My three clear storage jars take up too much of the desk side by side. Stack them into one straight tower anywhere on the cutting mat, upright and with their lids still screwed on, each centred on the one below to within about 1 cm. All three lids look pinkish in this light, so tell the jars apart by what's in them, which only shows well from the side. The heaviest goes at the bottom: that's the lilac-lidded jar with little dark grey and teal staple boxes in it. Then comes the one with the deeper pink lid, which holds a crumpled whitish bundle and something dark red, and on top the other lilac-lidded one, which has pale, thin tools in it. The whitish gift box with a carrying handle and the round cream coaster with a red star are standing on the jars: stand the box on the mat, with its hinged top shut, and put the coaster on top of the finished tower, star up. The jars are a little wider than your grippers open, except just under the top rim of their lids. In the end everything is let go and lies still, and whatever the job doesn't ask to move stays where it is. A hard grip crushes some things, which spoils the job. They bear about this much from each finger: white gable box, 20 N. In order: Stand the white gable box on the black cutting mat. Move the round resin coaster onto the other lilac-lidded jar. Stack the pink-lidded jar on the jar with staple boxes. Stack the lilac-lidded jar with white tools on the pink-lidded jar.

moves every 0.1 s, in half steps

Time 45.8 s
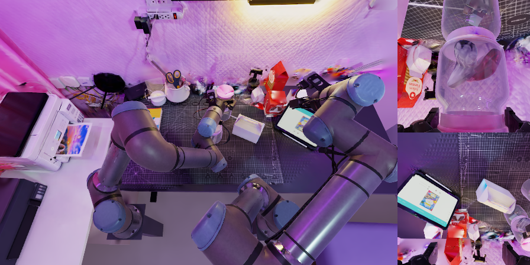C562 R599670366503588548400501504087 L533725428535533588407500537087

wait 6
L497500491
L494502485
L490502472
L485500465
L487498468
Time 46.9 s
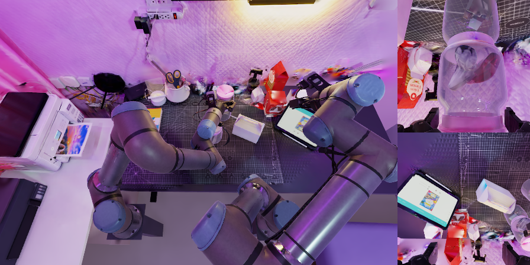C562 R599670366503588548400501504087 L532725426535533588407500537087

L485498467
L485496465
L485496463
L485494463
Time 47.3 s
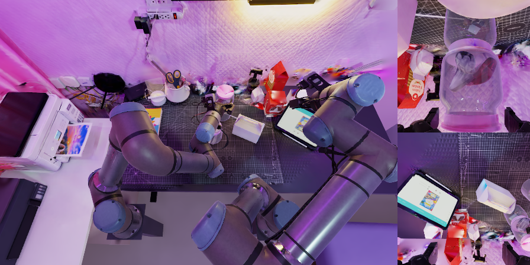C562 R599670366503588548400501504087 L530725422535533588407500537087

L488494470
L488490472
L488484472
L488478472
